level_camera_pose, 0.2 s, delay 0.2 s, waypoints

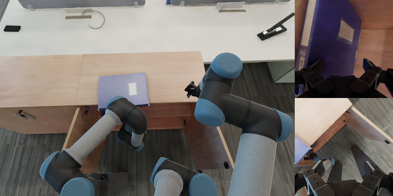R 212 665 267, 0 100 2, 75 1 -66, 85. L -241 1361 512, -38 53 76, -25 -85 47, 85. Camera 1442, 0 92 40, 100 1 0
R553666317500600502575501434085 L440840378462553576475415547085

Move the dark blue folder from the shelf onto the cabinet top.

L440842374462553576476415547085
